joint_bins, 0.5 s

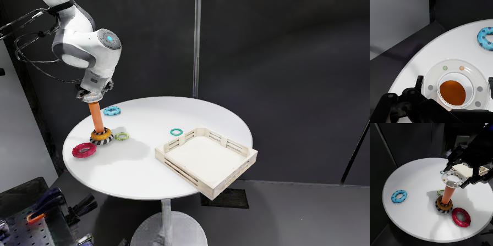R joints 14 8 13 -132 70 139 61, 457 360 217, -2 71 -71, 100 2 0, 84. Camera 179 -482 529, 62 62 -48, 72 -70 1

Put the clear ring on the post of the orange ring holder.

128 135 129 129 133 132 120 130
